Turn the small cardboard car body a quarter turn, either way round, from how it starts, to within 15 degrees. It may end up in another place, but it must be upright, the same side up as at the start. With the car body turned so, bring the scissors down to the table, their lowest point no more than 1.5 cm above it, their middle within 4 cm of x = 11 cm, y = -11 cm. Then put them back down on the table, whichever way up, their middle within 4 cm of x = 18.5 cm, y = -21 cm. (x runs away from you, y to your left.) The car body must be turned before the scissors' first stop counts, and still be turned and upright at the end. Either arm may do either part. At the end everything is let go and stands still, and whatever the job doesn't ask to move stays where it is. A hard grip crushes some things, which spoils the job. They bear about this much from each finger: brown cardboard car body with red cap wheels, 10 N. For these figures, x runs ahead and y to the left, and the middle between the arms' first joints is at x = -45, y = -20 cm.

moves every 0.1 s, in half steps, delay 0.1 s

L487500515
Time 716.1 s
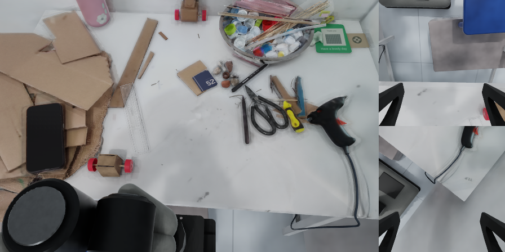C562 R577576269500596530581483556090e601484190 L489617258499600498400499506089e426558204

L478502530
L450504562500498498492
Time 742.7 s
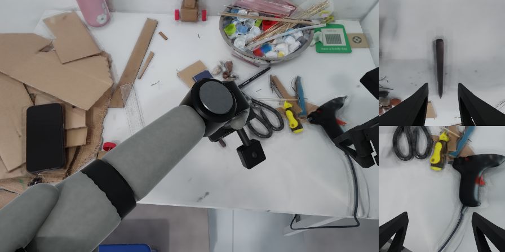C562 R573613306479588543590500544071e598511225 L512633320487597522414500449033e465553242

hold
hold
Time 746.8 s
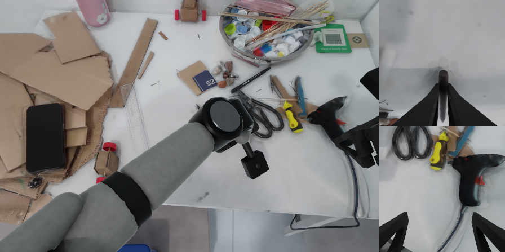C562 R573613306479588543590500544071e598511225 L515641318488597522414501449009e468558242

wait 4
L514500501500510500500
L526500504500522500500
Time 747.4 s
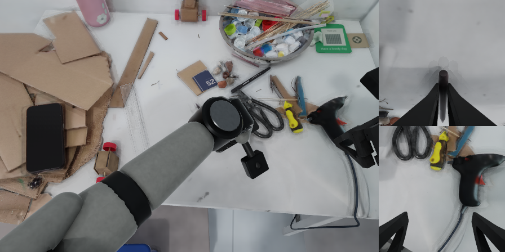C562 R573613306479588543590500544071e598511225 L515641318488597522413501450009e468558242

L537500509502532500500
L549498510504536498500
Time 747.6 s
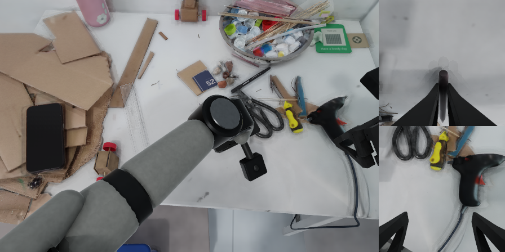C562 R573613306479588543590500544071e598511225 L516642318488597522409499458009e469557243

L553496512502538498500
L551496512502538498500
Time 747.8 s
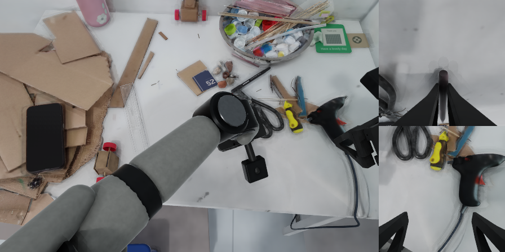C562 R573613306479588543590500544071e598511225 L521642318491597524405499470009e472557244

L543496511502532498500
L539498507502528496500
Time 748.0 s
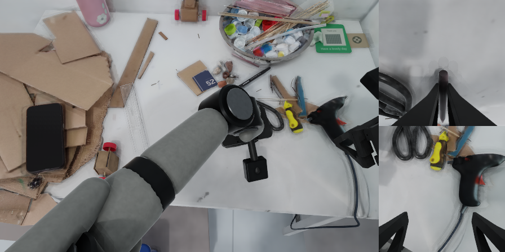C562 R573613306479588543590500544071e598511225 L524642319494597525402499482009e476556245

L527502506500516498500
L520508502500506498500
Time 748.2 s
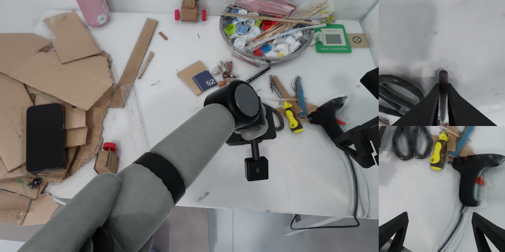C562 R573613306479588543590500544071e598511225 L527642320497597526400499490009e479556246

L518510501
L514512499
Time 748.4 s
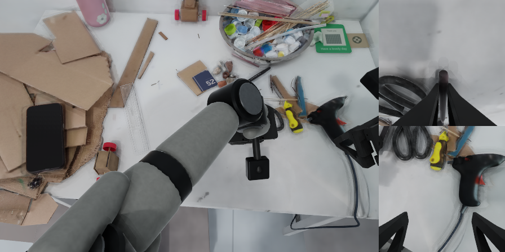C562 R573613306479588543590500544071e598511225 L528642320497596526400499492009e481556246

L508510497
L506510496
